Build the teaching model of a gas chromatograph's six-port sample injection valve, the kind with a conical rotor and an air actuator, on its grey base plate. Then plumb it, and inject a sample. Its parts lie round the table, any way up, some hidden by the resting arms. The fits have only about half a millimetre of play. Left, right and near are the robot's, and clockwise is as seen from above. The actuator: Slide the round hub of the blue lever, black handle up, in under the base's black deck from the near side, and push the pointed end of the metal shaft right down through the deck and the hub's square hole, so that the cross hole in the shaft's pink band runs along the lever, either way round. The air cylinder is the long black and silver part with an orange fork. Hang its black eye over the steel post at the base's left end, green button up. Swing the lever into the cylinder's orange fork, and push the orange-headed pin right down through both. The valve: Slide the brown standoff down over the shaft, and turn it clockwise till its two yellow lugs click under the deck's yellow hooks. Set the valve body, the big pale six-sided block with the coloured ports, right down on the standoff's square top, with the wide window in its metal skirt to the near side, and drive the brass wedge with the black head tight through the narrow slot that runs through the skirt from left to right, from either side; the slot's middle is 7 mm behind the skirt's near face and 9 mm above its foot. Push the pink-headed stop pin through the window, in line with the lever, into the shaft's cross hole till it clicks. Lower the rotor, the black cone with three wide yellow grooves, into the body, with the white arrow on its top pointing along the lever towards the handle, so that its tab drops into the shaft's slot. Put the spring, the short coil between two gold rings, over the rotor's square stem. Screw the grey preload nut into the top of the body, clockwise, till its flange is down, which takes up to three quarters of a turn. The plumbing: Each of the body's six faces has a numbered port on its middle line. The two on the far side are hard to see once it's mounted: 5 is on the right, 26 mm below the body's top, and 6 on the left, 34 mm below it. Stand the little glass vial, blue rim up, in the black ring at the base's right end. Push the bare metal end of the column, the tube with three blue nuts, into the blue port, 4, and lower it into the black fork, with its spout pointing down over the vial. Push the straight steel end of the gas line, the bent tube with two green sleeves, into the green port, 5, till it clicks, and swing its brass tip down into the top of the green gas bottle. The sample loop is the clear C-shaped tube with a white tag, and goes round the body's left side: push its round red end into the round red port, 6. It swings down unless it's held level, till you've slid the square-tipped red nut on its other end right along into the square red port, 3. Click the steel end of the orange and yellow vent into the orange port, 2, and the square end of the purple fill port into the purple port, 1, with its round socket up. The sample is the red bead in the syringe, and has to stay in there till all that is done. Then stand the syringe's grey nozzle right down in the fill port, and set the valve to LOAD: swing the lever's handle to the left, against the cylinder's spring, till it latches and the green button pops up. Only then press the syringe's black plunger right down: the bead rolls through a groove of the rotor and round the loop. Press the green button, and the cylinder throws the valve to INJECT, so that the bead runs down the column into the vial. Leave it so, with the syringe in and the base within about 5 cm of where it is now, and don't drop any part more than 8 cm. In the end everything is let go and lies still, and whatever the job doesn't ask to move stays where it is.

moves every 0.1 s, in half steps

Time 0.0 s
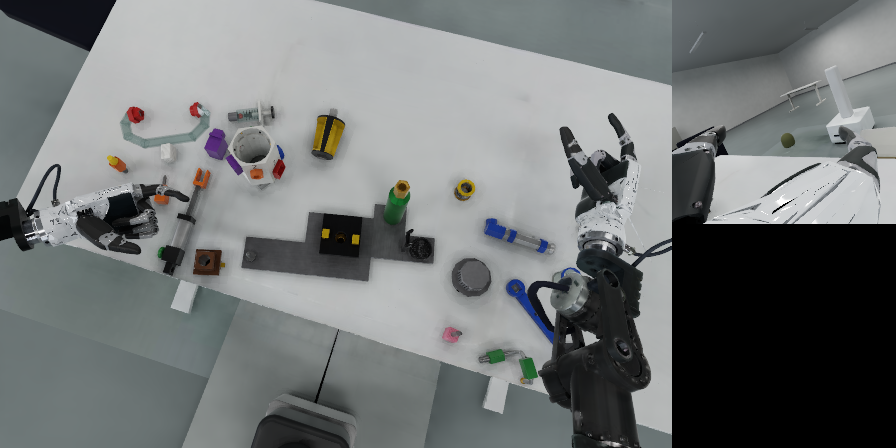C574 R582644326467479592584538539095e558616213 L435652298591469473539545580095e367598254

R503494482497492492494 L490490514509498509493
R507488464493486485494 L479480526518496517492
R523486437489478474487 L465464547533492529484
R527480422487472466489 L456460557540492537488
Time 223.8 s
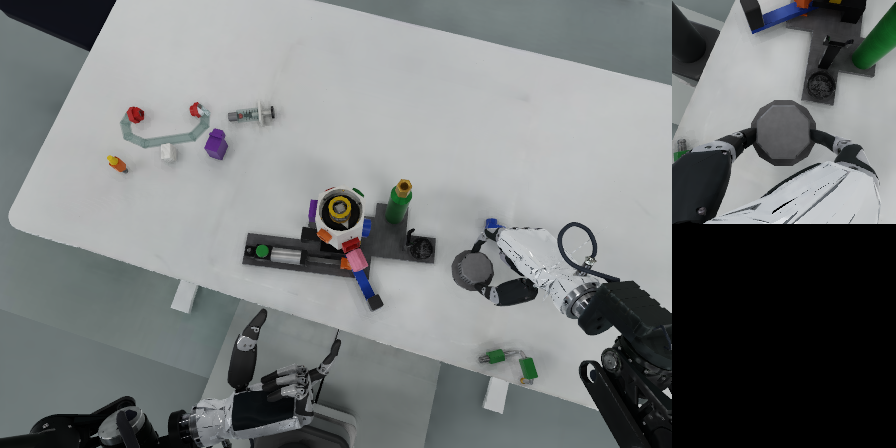C574 R547669282450587498496500600043e580592201 L484648259542481589588532465091e378630222

R446410520500484500490
R434396528502480499490
R425394529502478499490
R416400532503476501490
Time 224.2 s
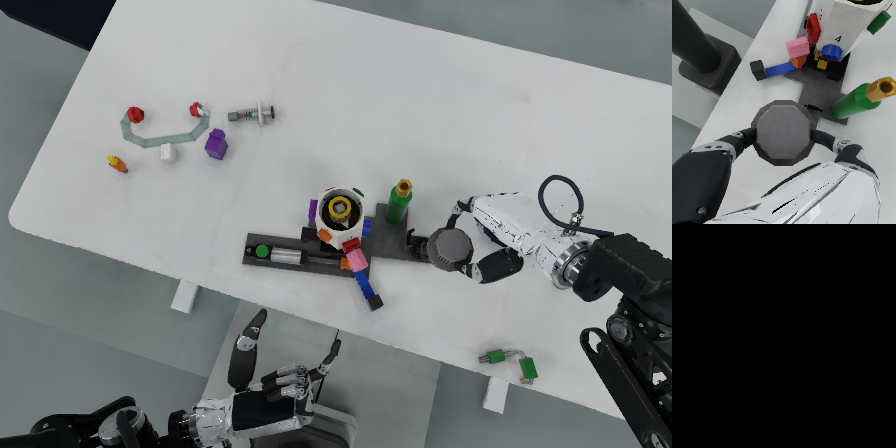C574 R534649287450586491484501599043e579583205 L484648259542481589588532465091e378630222

R408406533503474501490
R400418535502472499490
R394426537502470499490
R396448535501472502490
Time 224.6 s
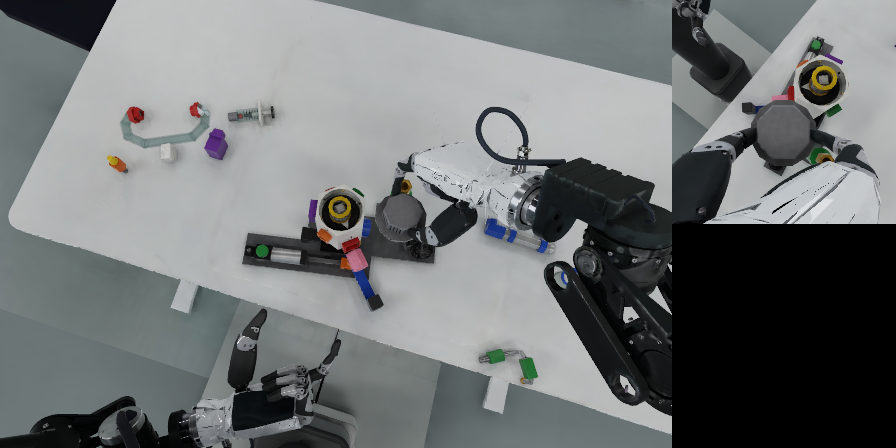C574 R516633293452586482466501594043e572578217 L484648259542481589588532465091e378630222

R399466532501474502490
R417490523500478500490
R430500519500482500490
R461524509499490498490
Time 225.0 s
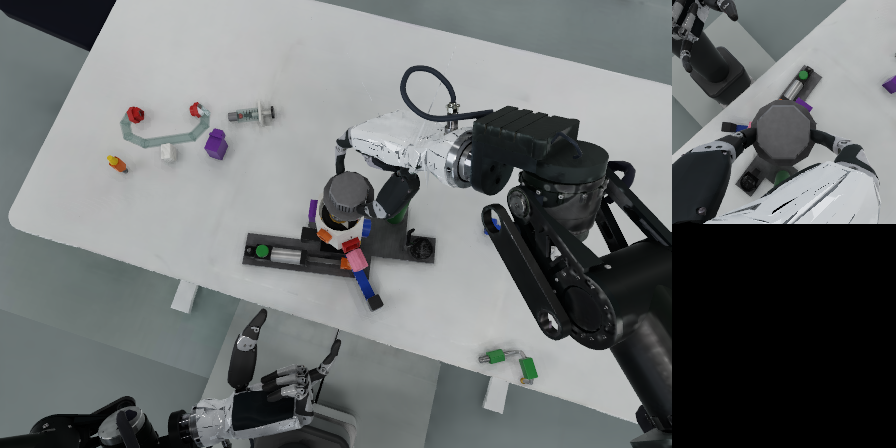C574 R499629300455586475452500588043e559577228 L484648259542481589588532465091e378630222

R480538503
R495530497
R499514496
R499506498
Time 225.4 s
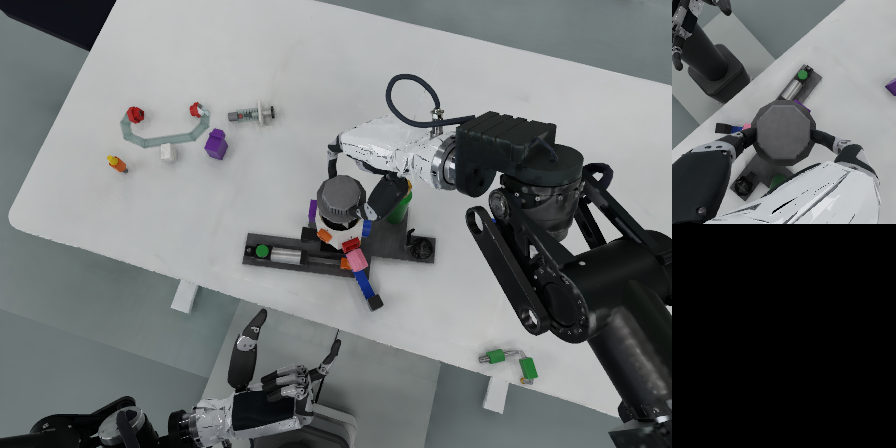C574 R497632300455586475451500587043e557579229 L484648259542481589588532465091e378630222

R499506498
R499506498
R499506498
R499504498
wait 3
Re491472505
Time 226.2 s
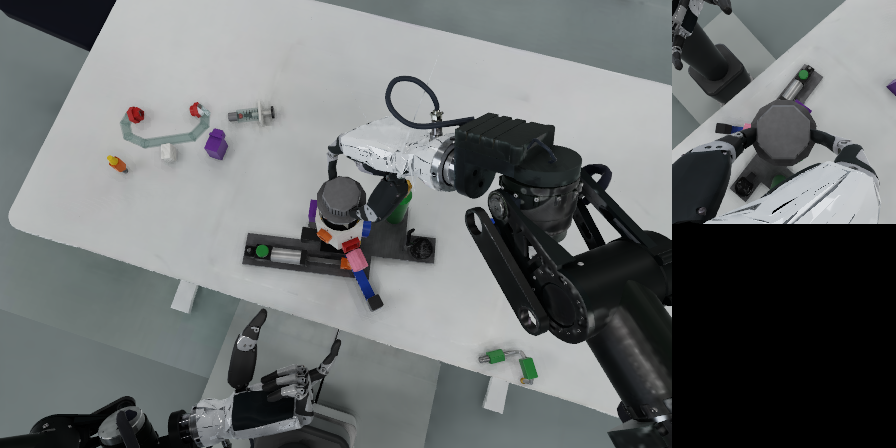C574 R497634299455585474451501587043e557578229 L484648259542481589588532465091e378630222

Re480444509
R499490504e468432511
R497488505e458434512
R497482511e447434511
